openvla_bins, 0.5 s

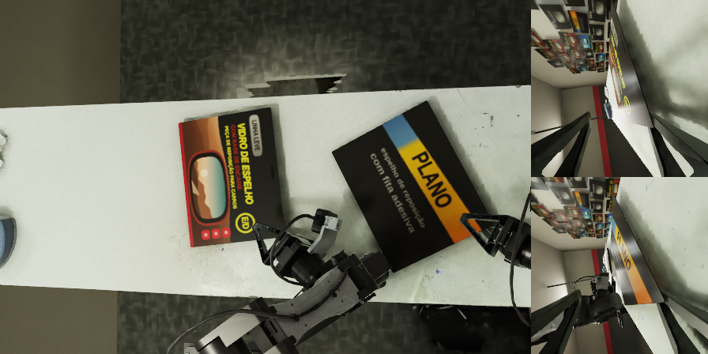R 347 76 1212, -73 -41 54, 53 17 83, 98. L 10 99 1325, -63 -57 53, 50 22 84, 75. Camera 1321, -31 -3 -95

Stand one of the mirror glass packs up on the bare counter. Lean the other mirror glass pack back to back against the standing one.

127 128 126 127 128 128 128 123 128 113 127 128 128 0
